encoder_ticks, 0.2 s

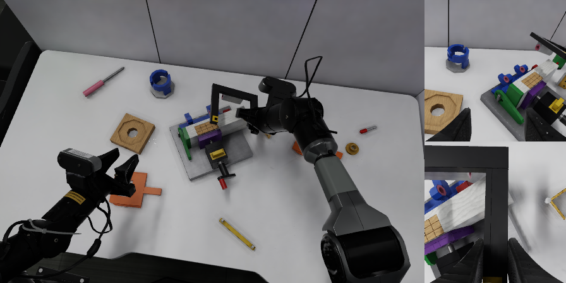R joints 22 120 -99 13 51 13, 465 -92 146, 30 32 -90, 5 -95 -32, 18. L joints -32 64 -21 -39 -19 19, 301 179 215, 86 -28 -42, -21 -96 21, 44. Camera 101 -46 870, 38 6 -92, 16 -99 0
2300,3418,923,2201,2628,2201,18,1686,2777,1806,1608,1833,2269,44

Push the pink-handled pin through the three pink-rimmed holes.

2348,3416,926,2137,2574,2143,0,1686,2777,1806,1608,1833,2269,43
